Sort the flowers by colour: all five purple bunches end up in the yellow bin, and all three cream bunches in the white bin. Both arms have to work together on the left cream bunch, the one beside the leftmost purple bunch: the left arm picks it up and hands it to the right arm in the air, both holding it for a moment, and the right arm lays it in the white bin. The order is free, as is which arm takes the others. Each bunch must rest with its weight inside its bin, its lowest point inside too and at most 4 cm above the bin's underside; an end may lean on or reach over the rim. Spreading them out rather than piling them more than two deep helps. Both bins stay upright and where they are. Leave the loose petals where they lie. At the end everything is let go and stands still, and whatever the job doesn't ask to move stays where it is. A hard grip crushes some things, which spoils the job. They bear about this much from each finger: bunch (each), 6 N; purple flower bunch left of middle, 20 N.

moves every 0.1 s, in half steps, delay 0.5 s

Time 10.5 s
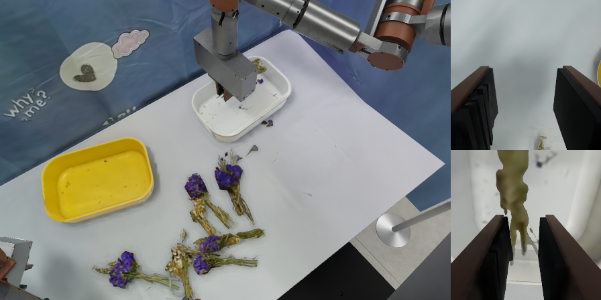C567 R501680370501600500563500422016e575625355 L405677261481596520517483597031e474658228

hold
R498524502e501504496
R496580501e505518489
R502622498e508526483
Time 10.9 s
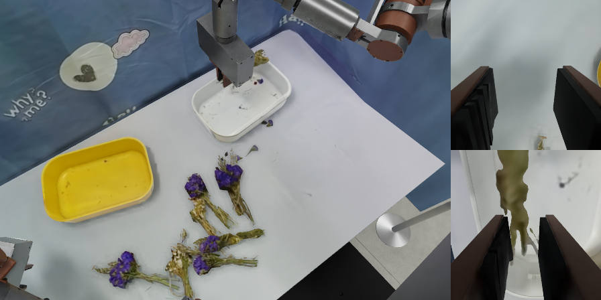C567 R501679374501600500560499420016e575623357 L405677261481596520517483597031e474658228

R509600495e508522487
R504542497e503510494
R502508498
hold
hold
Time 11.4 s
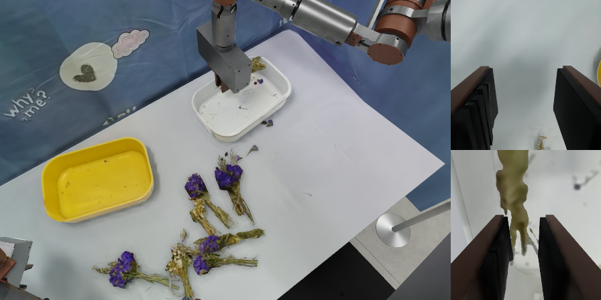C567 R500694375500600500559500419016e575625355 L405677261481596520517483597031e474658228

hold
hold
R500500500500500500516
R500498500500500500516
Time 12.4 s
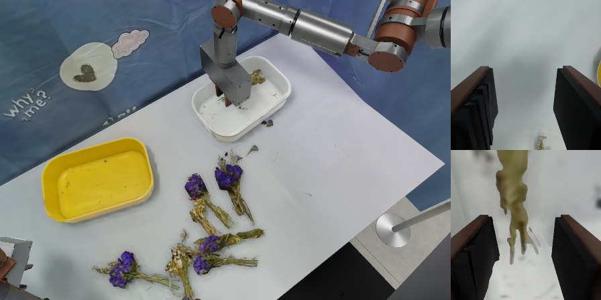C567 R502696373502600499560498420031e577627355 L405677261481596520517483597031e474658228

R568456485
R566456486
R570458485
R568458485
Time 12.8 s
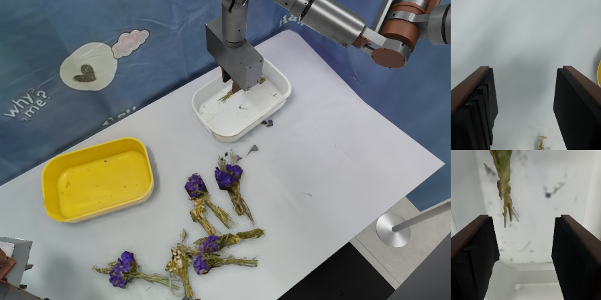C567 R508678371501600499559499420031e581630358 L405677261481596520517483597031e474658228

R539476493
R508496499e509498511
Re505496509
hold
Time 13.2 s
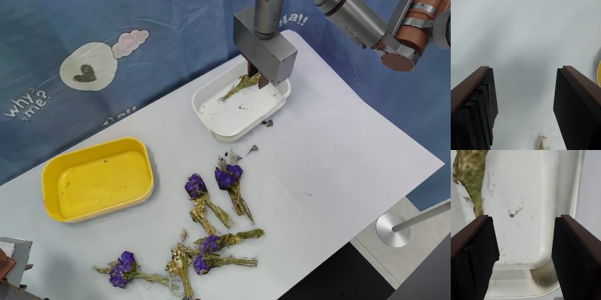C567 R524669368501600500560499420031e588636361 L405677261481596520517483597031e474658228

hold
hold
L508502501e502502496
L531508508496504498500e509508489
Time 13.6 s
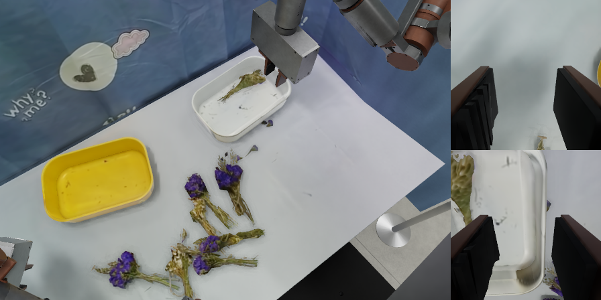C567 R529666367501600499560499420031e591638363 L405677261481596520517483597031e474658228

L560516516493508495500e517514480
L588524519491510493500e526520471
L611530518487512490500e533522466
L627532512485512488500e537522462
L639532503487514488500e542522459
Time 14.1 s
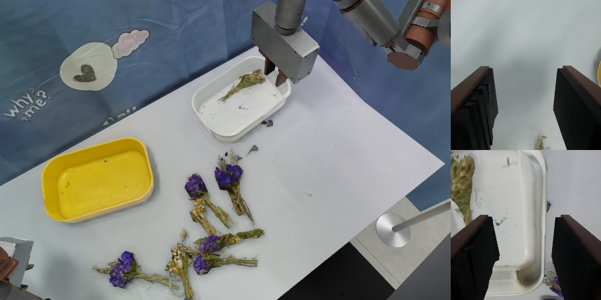C567 R529666367501600499560499420031e592638363 L407678262482597519518485597031e475659226

L644530494487514488500e546520457
L631524484487512488500e541516463
L617518481489512491500e536512468
L589512485491508493500e529508475
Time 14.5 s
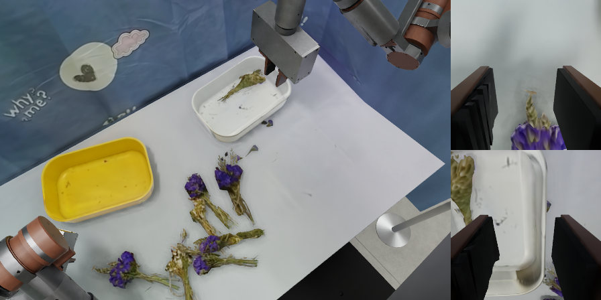C567 R529666367501600499560499420031e592638363 L430683265490599511524492597031e481663220

L554508489495504495500e518504486
L519502496e507502493
hold
hold
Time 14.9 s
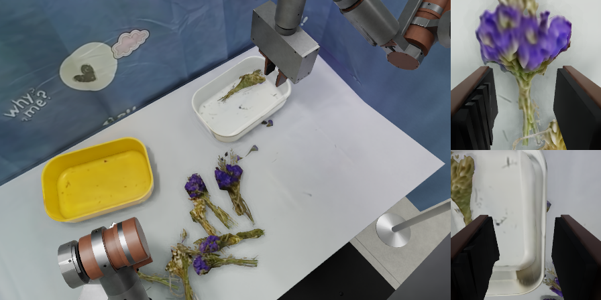C567 R529666367501600499559499420031e592638363 L458688263499600503532498595031e489666213

hold
hold
L502522496500496500500e503506480
L505564489500490500500e505516444
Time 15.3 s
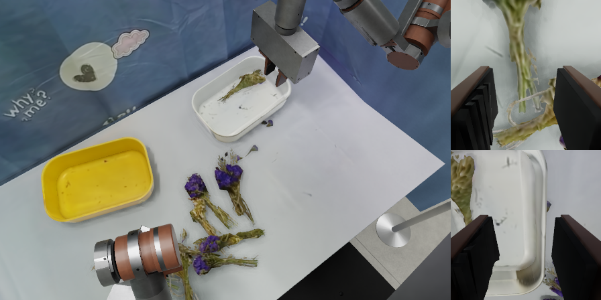C567 R529666367501600499559499420031e592638363 L465689261501600500534500594031e492667209

L508572481498488500500e506516436
L506538485e504508466
L503508494
hold
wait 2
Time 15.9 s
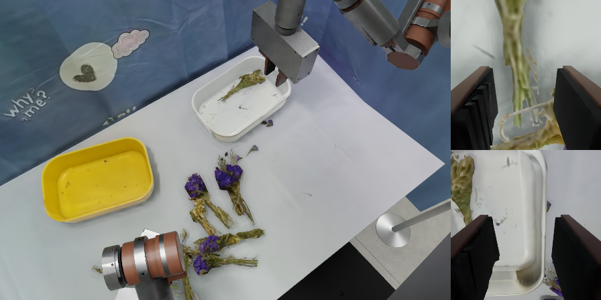C567 R529666367501600499559499420031e592638363 L466699260501600501528499596031e493669204

L500502500
L500504500
L500504500e468506486
L500504500e458508483
L496504499
L498506500
L500500500
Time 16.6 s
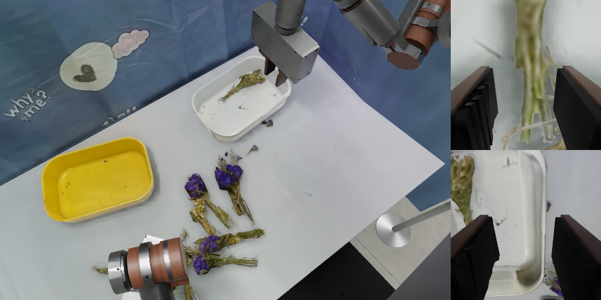C567 R529666367501600499559499420031e592638363 L466700259501600500527499596031e492670201

L500500500
hold
L500500500
L500496498
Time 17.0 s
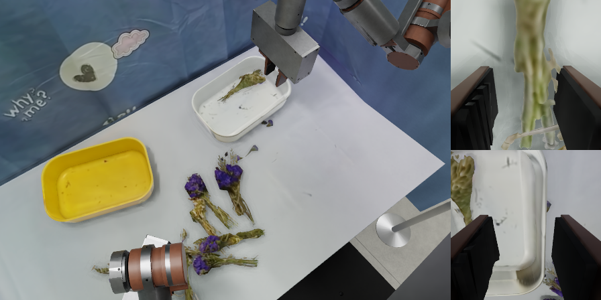C567 R529666367501600499559499420031e592638363 L466701259501600500527500596030e488670199

hold
L500500500500500500483
L500500500500502500483
L500500500500502500495e481502494
Le483502494
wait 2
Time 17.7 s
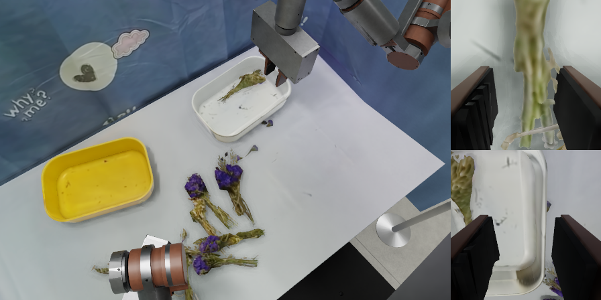C567 R529666367501600499559499420031e592638363 L466701259501600500527500596019e488671199

hold
hold
L500500500500498500505
L500500500500500500505
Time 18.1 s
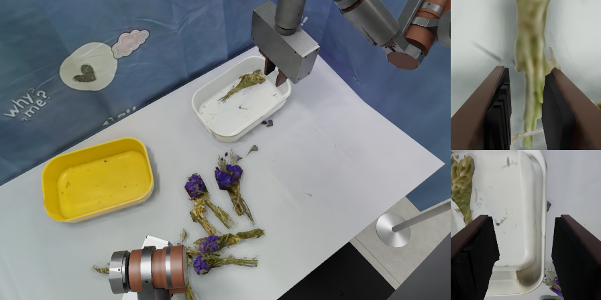C567 R529666367501600499559499420031e592638363 L466701259501600500529500596015e486671198

hold
hold
hold
hold
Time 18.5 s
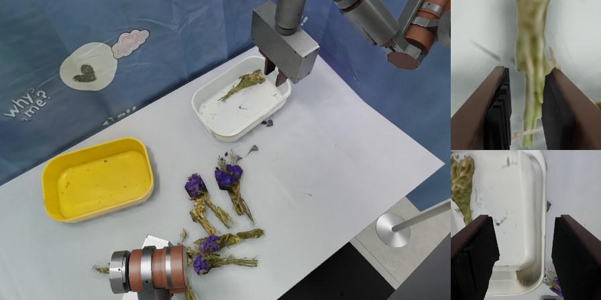C567 R529666367501600499559499420031e592638363 L466701259501600500528500596018e486671198

hold
hold
hold
hold
L500500502502500500493
L500500500500500500493
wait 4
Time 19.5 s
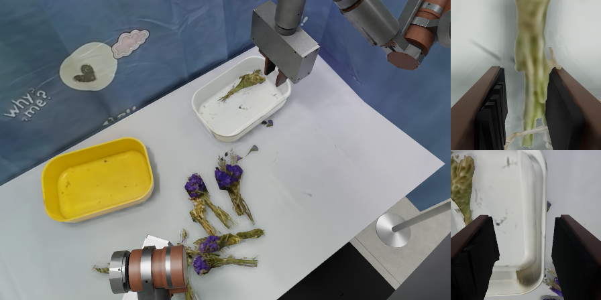C567 R529666367501600499559499420031e592638363 L466701259501600500528499596015e486671199

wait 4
L500460502
L500420502500498500500
L481424522502514500500
L467438538502532500500
L454444549502536500500
L449450554500536500500
L449452552500534502500e336458536
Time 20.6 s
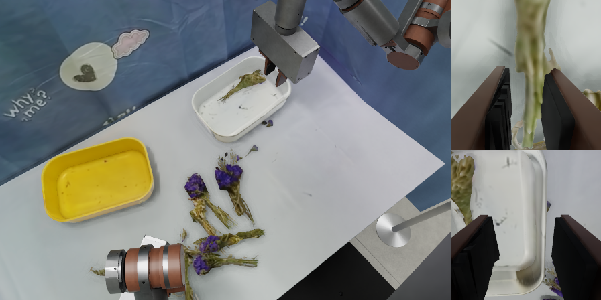C567 R529666367501600499559499420031e592638363 L466693258501600499528501596015e483669204

L449448550498534502500e333450531
L464470526498564502500e387458514
L487490508502584500500
L496498499500588502500
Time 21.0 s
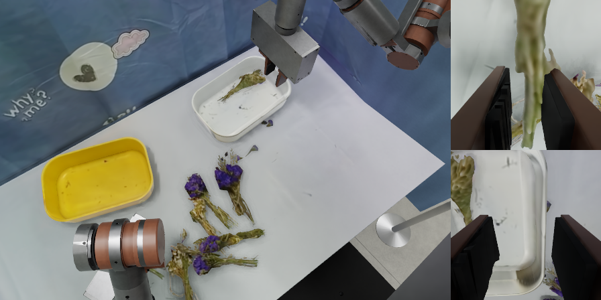C567 R529666367501600499559499420031e592638363 L458681269501600501553498585015e472664217

L496498499500586502500
L496500498500586502500e406454482
L496500498500588502500e402444481
L492500497498550502500
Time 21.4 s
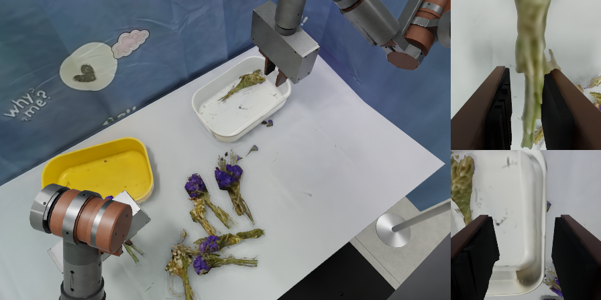C567 R529666367501600499559499420031e592638363 L452675275502600500585499553015e447656221

L492500497498506502500
hold
hold
hold
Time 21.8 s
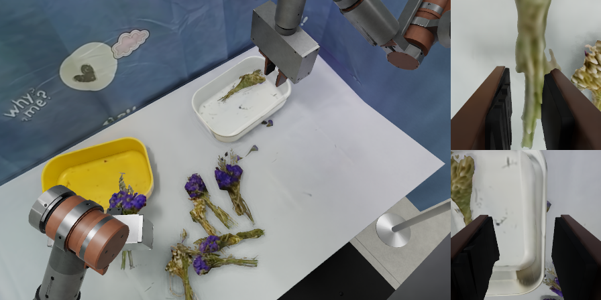C567 R529666367501600499559499420031e592638363 L452675275500600500599500486015e433650218

L500500502e500500500
L495500507502504500500e502500502
L490498515502508500500e503500504
L485498520502508500500e505498509
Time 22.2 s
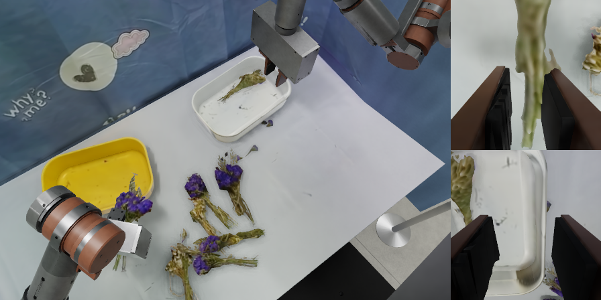C567 R529666367501600499559499420031e592638363 L451674275500600499598500483015e428646217

L483498526504512501500e507498511
L478498531504514502500e508498515
L475496535502516502500e510496519
L473496537502518502500e512496520
L469496536504520502500e512498518
L469498538504522502500e514498520
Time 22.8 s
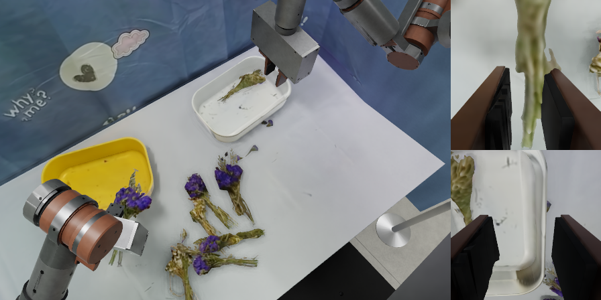C567 R529666367501600499559499420031e592638363 L449674279499600501597501475015e429646219

L467498538502522502500e515496522
L467498536500524502500e515494524
L467500534500526502500e515494524
L468500532500526500500e517496522
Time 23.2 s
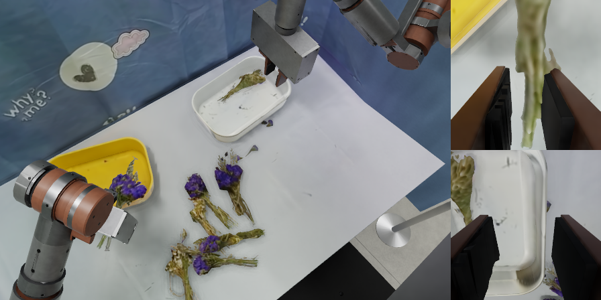C567 R529666367501600499559499420031e592638363 L442674286498600503592503461015e431646223

L468502528500526500500e517494522
L470504526500526502500e515494522
L473504523498528502500e517494522
L477504519498528500500e517492522
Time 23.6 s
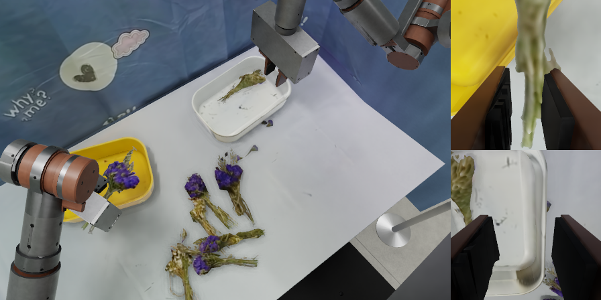C567 R529666367501600499559499420031e592638363 L435674294496600504583505444015e434645227

L480506518498526500500e516492520
L482508514496524499500e516492520
L484508514496524498500e516492520
L489508511496522498500e514494518
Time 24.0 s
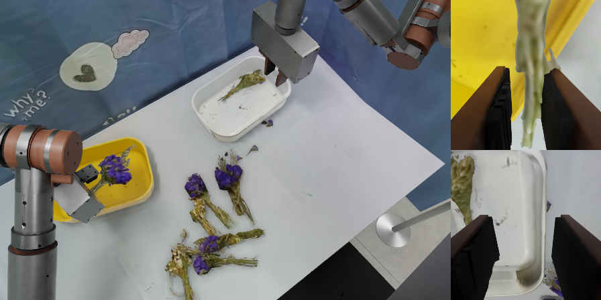C567 R529666367501600499559499420031e592638363 L428674300496600504568505427015e438643232

L491508509498518498500e512494514
L493508507498516498500e511496511
L496506503498514500500e507496509
L498504504498510500500e505496507
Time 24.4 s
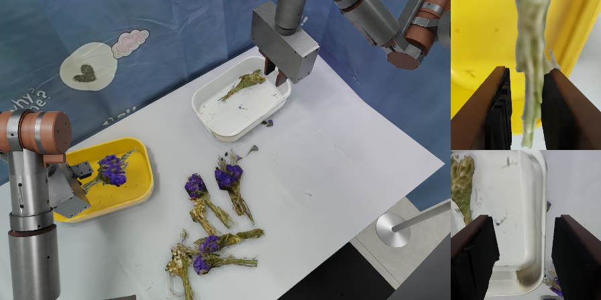C567 R529666367501600499559499420031e592638363 L424676303498600502553503415015e441642236

Le503498504
Le502500502
hold
hold
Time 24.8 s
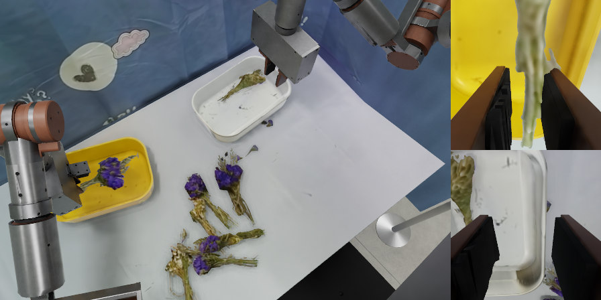C567 R529666367501600499559499420031e592638363 L423678305499600501541501409015e443641239

hold
hold
L498526502e503508492
L500582502e511526479
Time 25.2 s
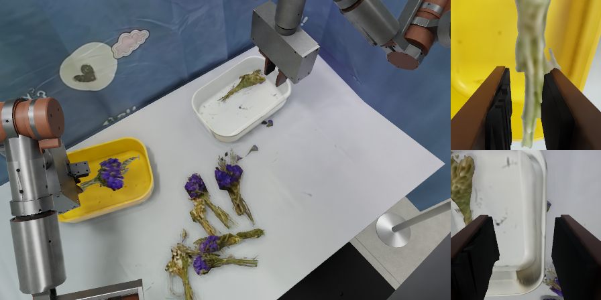C567 R529666367501600499559499420031e592638363 L423678305499600500540500408015e444642239

L501622496e518538468
L503600490e515530476
L503546492e507514489
L500508498
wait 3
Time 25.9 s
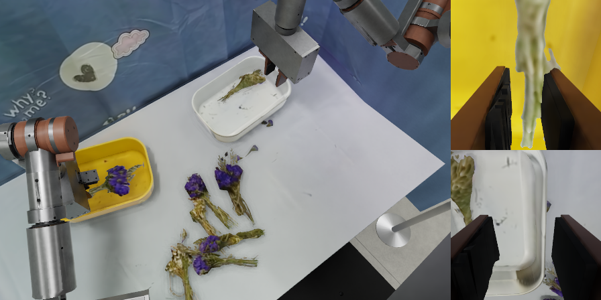C567 R529666367501600499559499420031e592638363 L422698305500600500540500408015e446646235

hold
L500500500500502500516
L500500498500502500515
L500452500
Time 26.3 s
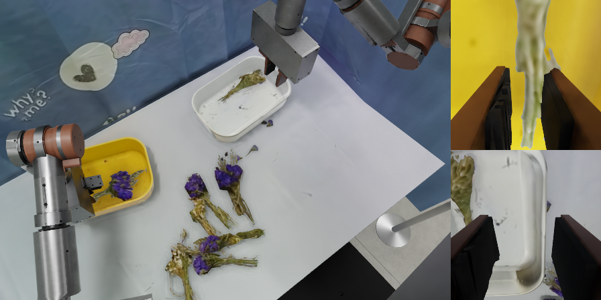C567 R529666367501600499559499420031e592638363 L422699305499600500540500408015e447647234

L502406500
L526406501502484500500
L551424498502468500500
L571438497502466500500
L581446494500464500500
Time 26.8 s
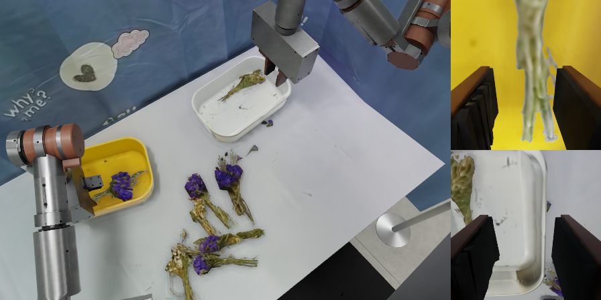C567 R529666367501600499559499420031e592638363 L422695304499600499539499408030e448646236

L546470500502434498500e534502514
L514492502502404498500e525500509
L500500498500398500500
L502502500500398500500
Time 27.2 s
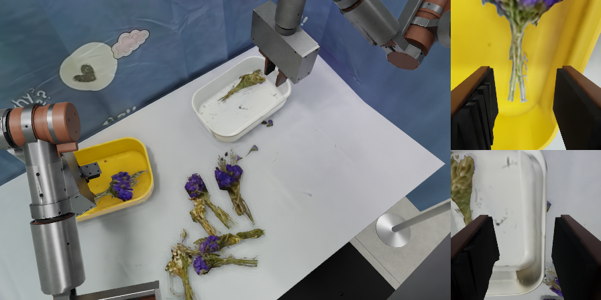C567 R529666367501600499559499420031e592638363 L431677304499600500557501418030e452644240

L506500503500398498500
L502500500500398498500e523496509
L502500500500398500500e515498506
L500500500500398500500
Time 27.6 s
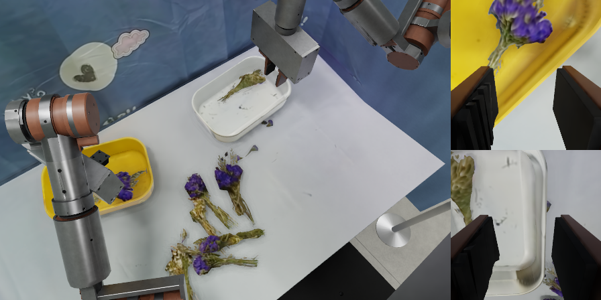C567 R529666367501600499559499420031e592638363 L437673303499600500595501470030e462644244

L504500501502444498500
L504500501500490500500
hold
hold
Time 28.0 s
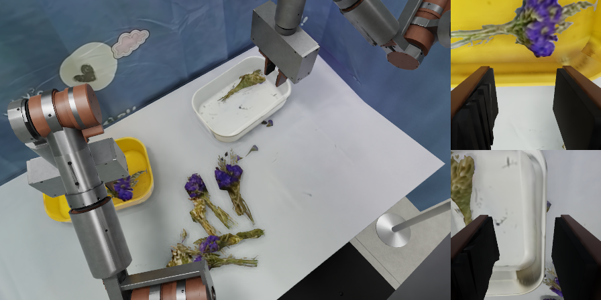C567 R529666367501600499559499420031e592638363 L437673303500600499587500548030e471643248

hold
hold
L504500502e498502498
L513498508502498500500e499504496
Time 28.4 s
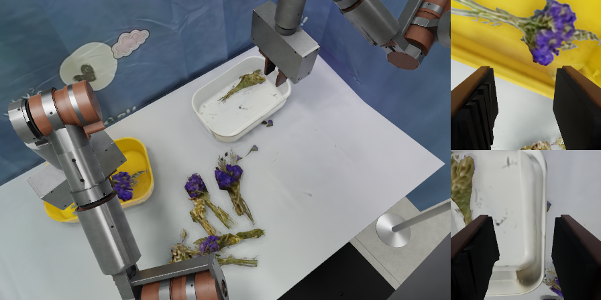C567 R529666367501600499559499420031e592638363 L438673303501600500573499569030e474642249

L526496515504498502500e499510492
L542498521505498505500e498514488
L558500521505498505500e498516486
L574504519505498505500e498518484
L591508516e498520482
L606516503e498520482
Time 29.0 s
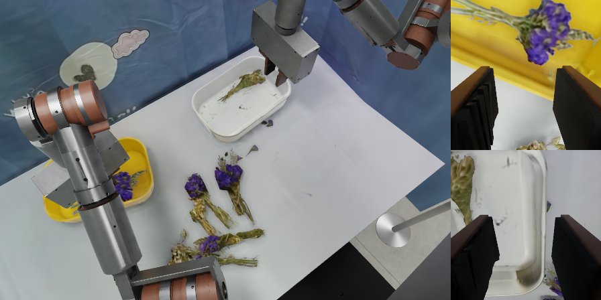C567 R529666367501600499559499420031e592638363 L441673305500600501572499570030e474643248

L612520492e501522480
L617524481500504498500e503522478
L617528468499504496500e503522478
L610532456494504497500e505520480
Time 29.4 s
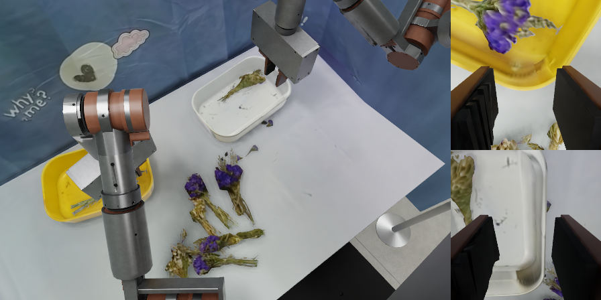C567 R529666367501600499559499420031e592638363 L457673310497600505570498571030e473646245

L597528452492506499500e504516484
L578524455494504497500e504512486
L559520463496504498500e503510488
L533512478e503506494
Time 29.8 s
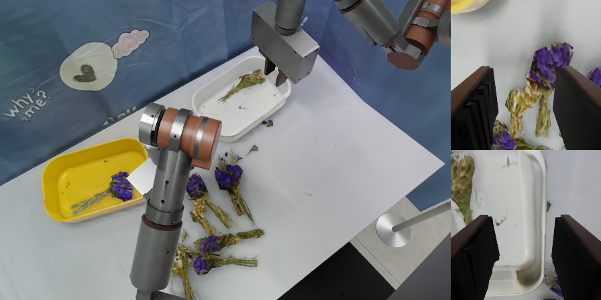C567 R529666367501600499559499420031e592638363 L482678306499600505570497571030e473650241

L511504491e502502498
hold
hold
hold
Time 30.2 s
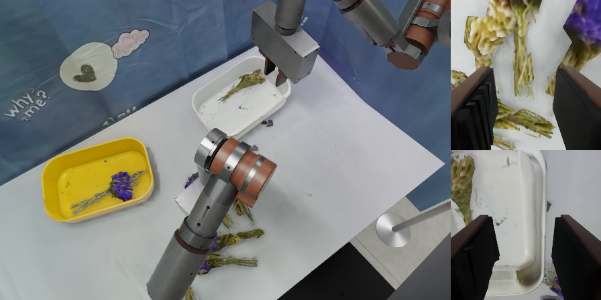C567 R529666367501600499559499420031e592638363 L500683296501600501572499569030e474653238

hold
L500534500e496508487
L496596499e487526462
L495608493e485528456
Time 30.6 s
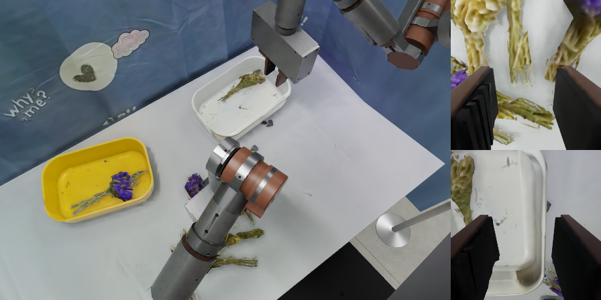C567 R529666367501600499559499420031e592638363 L501684296501600500573499569030e474655236

L495554489e493512479
L497512494
hold
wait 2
L500500500498500500484
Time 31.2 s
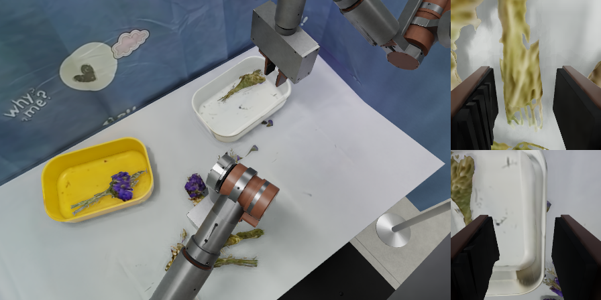C567 R529666367501600499559499420031e592638363 L500701295501600500572499569030e472658230

L500500500498500500484
L500498502500500500494
hold
hold
hold
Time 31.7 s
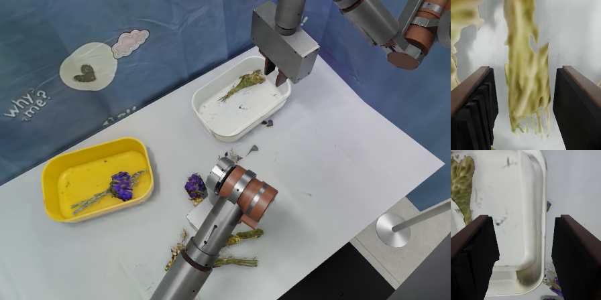C567 R529666367501600499559499420031e592638363 L500700295501600500572499569018e471658230

L500454500
L500406500
L478406511502484500500
L455416519502468498500e467464540
L437434520500464498500e445462537
L420442526502464502500
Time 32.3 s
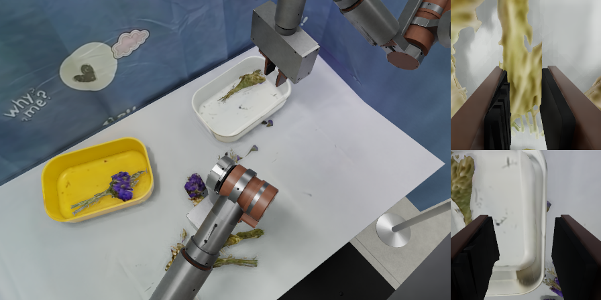C567 R529666367501600499559499420031e592638363 L500697294500600499573501569015e471657232

L454468516502480500500
L491492505e485492504
Le490494503
hold
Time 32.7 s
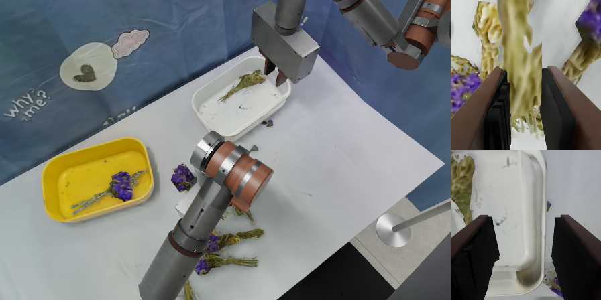C567 R529666367501600499559499420031e592638363 L490677298501600500556499583015e468651239

hold
hold
L485502508500492500500e496496503
L446506527498470500500e481490506
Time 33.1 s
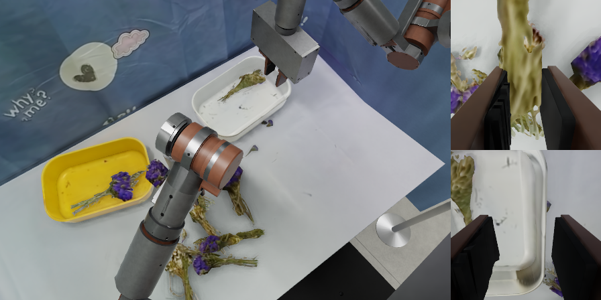C567 R529666367501600499559499420031e592638363 L486674299502600501551499586015e464648242

L397508547498446500500e466480510
L358508557500428498500e454472510
L336508554501418496500e448468510
L336508540501418492500e451466508
L351504528503428492500e457470507
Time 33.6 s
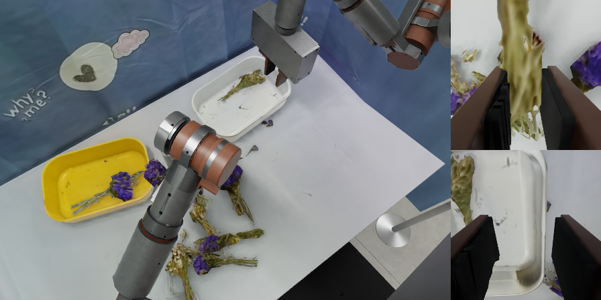C567 R529666367501600499559499420031e592638363 L482675302502600500543499590015e461647242

L383504513501444492500e467474506
L429502507501464494500e479482503
L473500503500486498500e492492501
L494498499
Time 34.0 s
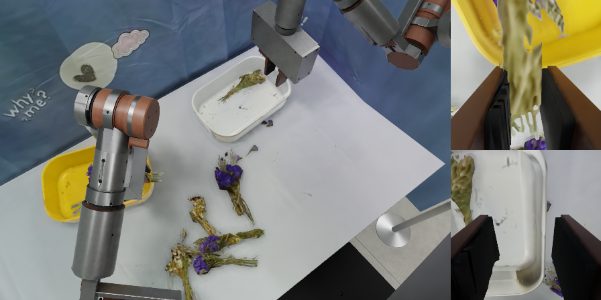C567 R529666367501600499559499420031e592638363 L449677313505600502485499599015e453641244

hold
hold
hold
L500530502503500492500e497510490
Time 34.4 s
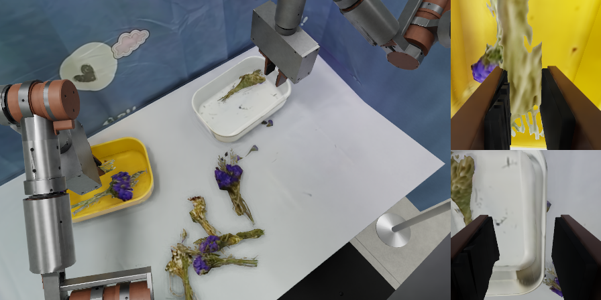C567 R529666367501600499559499420031e592638363 L432678315508600504457499590015e447637245

L502584502509500479500e498530469
L501592496509500479500e498532466
L499550492503500490500e499518480
L501510496
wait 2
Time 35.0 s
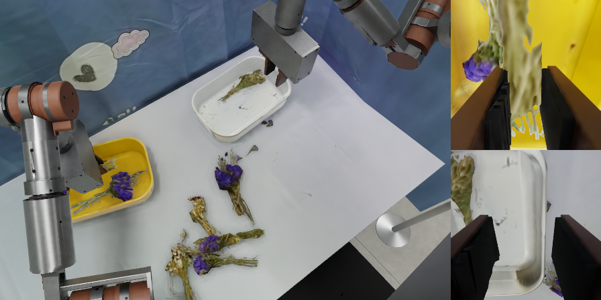C567 R529666367501600499559499420031e592638363 L433686317515599508459499591015e447639243

hold
hold
L500500500500500500515
L500498500500500500515
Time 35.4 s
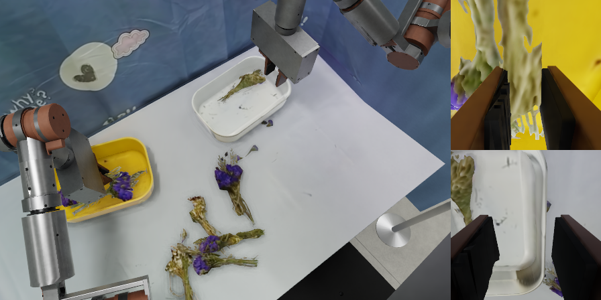C567 R529666367501600499559499420031e592638363 L432692315519598510458499591015e447642240

L500470500
L500442500
L525434493502516500500
L553438482500532500500
L566446476500536500500
